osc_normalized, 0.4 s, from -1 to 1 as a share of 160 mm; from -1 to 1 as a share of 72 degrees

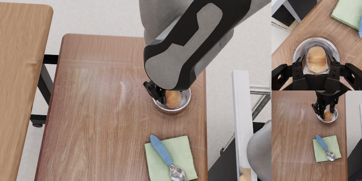R 255 -140 33, -15 16 -98, 74 67 0, 48. Camera 317 245 792, 3 -45 -89, -100 -7 0

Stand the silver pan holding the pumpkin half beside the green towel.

[0.035, -0.055, 0.210, 0.008, 0.011, -0.017, -0.12]
